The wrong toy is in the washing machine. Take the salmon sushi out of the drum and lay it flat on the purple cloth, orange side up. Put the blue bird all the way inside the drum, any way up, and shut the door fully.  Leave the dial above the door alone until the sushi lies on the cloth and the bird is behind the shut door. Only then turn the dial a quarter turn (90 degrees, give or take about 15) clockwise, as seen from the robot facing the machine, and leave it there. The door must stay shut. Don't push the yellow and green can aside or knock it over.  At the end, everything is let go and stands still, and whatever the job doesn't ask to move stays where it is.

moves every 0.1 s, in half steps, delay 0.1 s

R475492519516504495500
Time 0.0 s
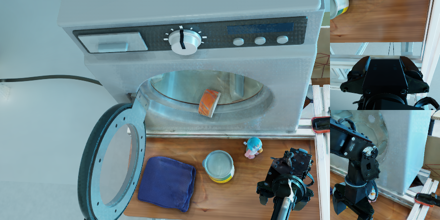C564 R508704282482596479403486518050

R447484532528506489500
R429476545540506486500
R424476545543506485500
R422474544541504485500
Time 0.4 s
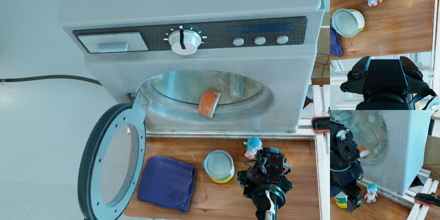C564 R498700290489599502404489526050

R425476543542502483500
R424476550542502483500
R421474557543502481500
R430482575537502485500
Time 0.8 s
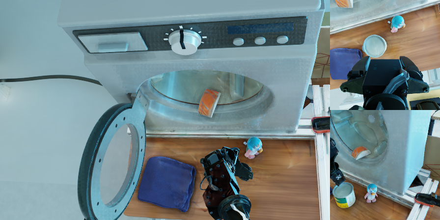C564 R484694301503594534406491533050

R439498588528498485500
R466512597512500488500
R485520599504498493500
R499522589499498493500
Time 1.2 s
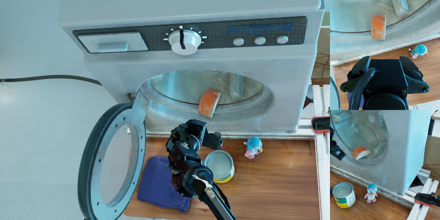C564 R473692320509586551406490533050

R506522579496498494500
R504516542
R504512511
R499508497
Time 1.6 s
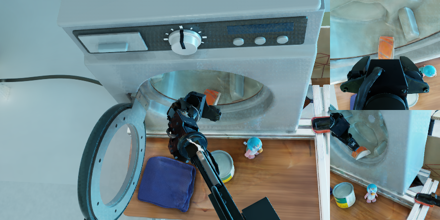C564 R474694333510585552406491533050

R499508497
R501508498
R501508498
R499506497
R501504498
hold
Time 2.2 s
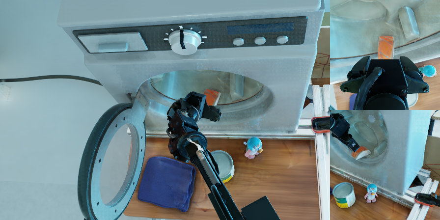C564 R474695333511585551406492533050

hold
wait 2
R505516518
R513530537
R517538537
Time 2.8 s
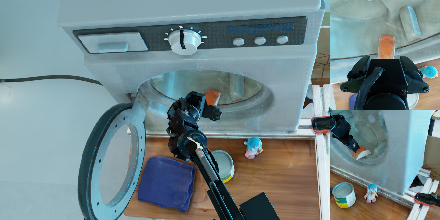C564 R474697334510586550406492532050

R514534531
R508530524
R506528519
R504514511
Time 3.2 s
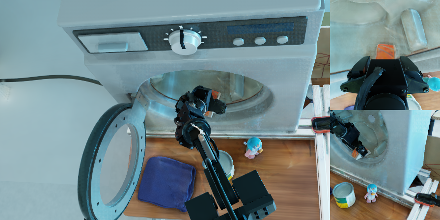C564 R476704340511586550405493532050

R502504505
R501498503
R501498503
R500496504
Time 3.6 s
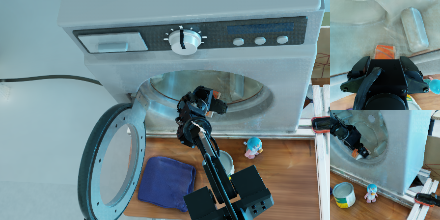C564 R476706341511586550406493532050

R501496503
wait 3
R502500501500502500495
R502500501500502500495
R500498500500500500492
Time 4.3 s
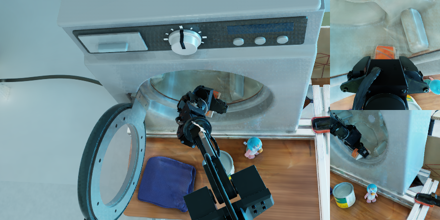C564 R477706341511586550406493533047

R500498500500500500492
R500500500500500500492
R500500500500500500492
R500500500500500500492
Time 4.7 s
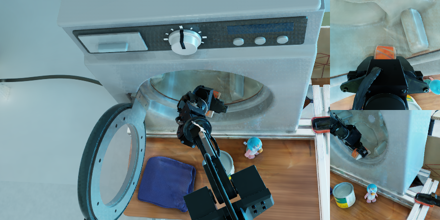C564 R477706341511586550406493533037

R500500500500500500492
R500500500500500500495
R500500500500500500495
R496474489500500500506
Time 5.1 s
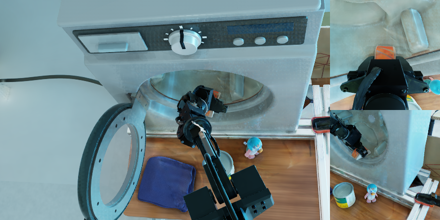C564 R477706341511586550406493533035

R493448479
R481442453
R472446430
R477472451
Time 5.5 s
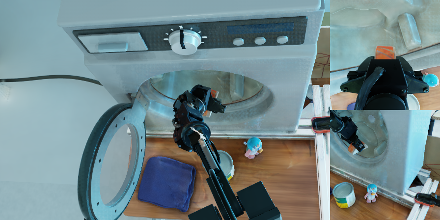C564 R475697336511585551406492533035

R493490483
R498500495
R500500496
R501500494
R500500496
hold
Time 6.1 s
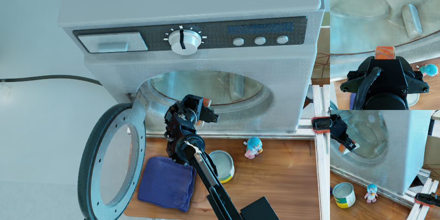C564 R472695332510585552405492531035

hold
hold
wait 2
R492502476497472501500
R483506454495444502500
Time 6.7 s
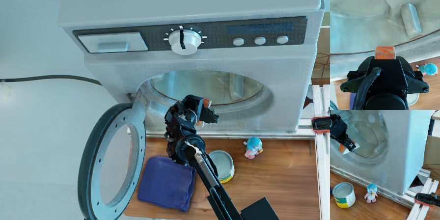C564 R472695330509586550404493528035

R480506446497434501500
R480506446498438499500
R474516440499440497500
R466524437502438496500
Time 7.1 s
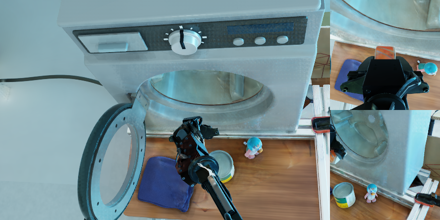C564 R468698319488588546401495484035

R456540427504438495500
R447552423506442496500
R440566423505444498500
R440572432504448500500
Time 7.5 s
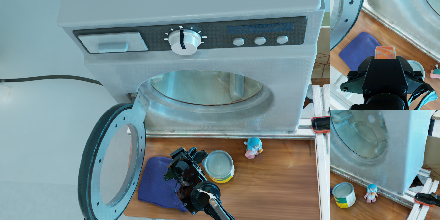C564 R459705304471586541417498445035

R447580467501466498500
R453580499501484498500
R464572514501492498500
R470560521502496501500
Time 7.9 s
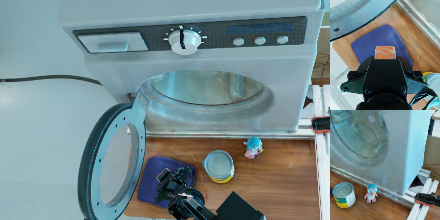C564 R448720299463585537429500429035

R481544515
R489536508
R494520504500498500515
R495510502500498500515
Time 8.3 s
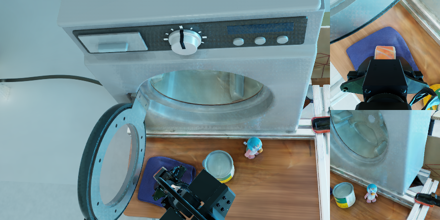C564 R445727302462585537429499429038

R497504501500496500509
R496504503
R499504502
R497504501
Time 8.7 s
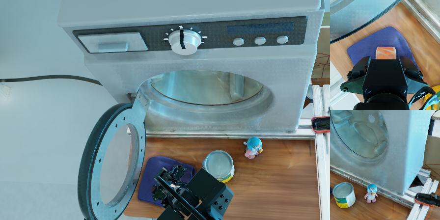C564 R445728302462585536430499428049

R497504501
hold
hold
hold
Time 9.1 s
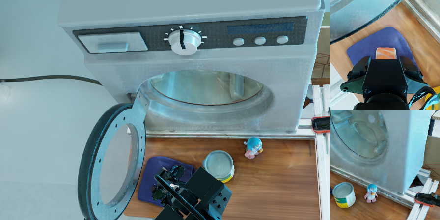C564 R444728302461585536430499428049

hold
R513474486
R525448477
R547418472498504495500
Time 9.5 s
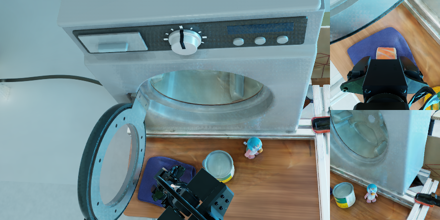C564 R445726301461584537431499428049

R566404470495508491500
R589426506502520492500
R610458543508534493500
R624484552505540489500
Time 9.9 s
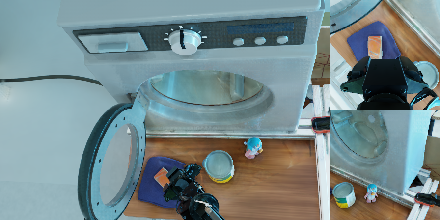C564 R460711300469587539425503434049

R625490550506540487500
R624504539504546491500
R622516524503546495500
R605528505499542497500
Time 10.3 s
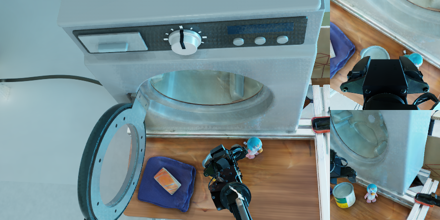C564 R485710310490587549410512459049

R586534493497540501500
R546524487496522500500
R513510491497508501500
R500502496
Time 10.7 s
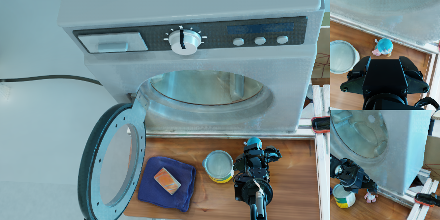C564 R500714310501587550403513479049

R500502496
R501504494
R500502496
hold
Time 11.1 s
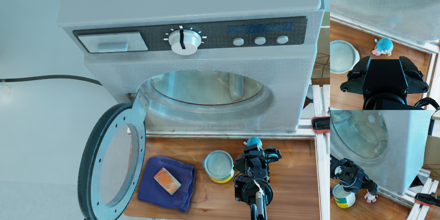C564 R500714310501587550403513479049

hold
hold
R498512517
R499522538
R499528544
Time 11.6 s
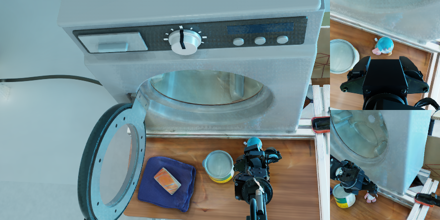C564 R500716311501587549403513479049

R498528546
R499530533
R499530524
R498516513
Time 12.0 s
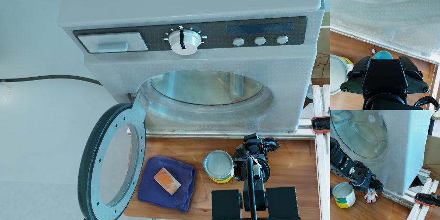C564 R500722318501587548403513480049

R499504506
R499498506
R499498506
R499496506
R499496506
hold
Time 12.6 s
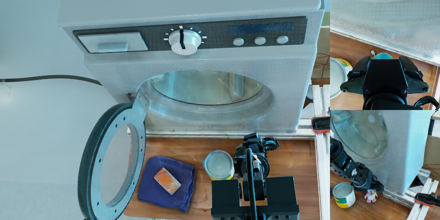C564 R500724319501588548403513480049

hold
hold
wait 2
R500500500500500500495
R499500502500500500495
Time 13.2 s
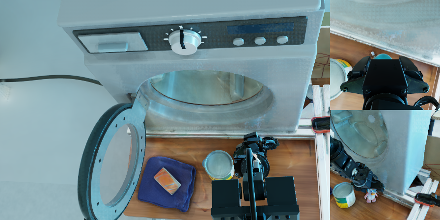C564 R500724319501587549403513479048

R500500500500500500492
R500500500500500500492
R500500500500500500492
R500500500500500500492
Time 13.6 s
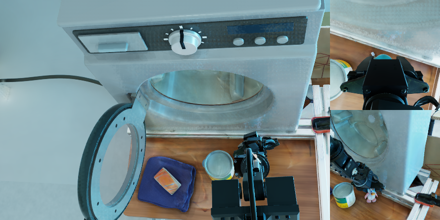C564 R500724319501587549403513479038

R500500500500500500492
R500500500500500500492
R501500498498500499492
R500500500500500500495
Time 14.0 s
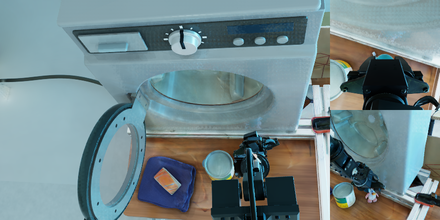C564 R500723320501587549403513479032

R500502500499500502495
R496462494500498500506
R494422490
R488396492504494500500
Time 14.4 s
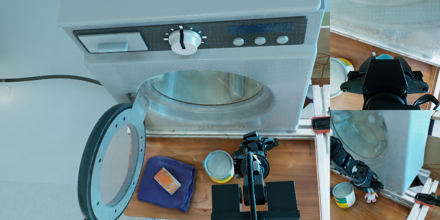C564 R499720318501588547403512479032

R481392488504492500500
R486430497506496501500
R496472505507498499500
R500496500
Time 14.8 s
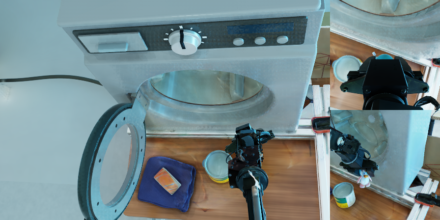C564 R497704317498587550404513475032

hold
R470470507503488499500
R437440516504474500500
R429436559508474502500
